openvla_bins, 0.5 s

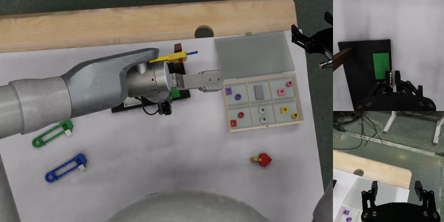R 307 -180 995, -31 -66 69, 93 -36 7, 69. L 2 -31 1141, 16 11 98, 14 98 -13, 9. Camera 1190, 0 -19 -98

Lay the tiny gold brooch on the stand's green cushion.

128 128 128 128 128 128 255 130 125 130 127 125 128 0
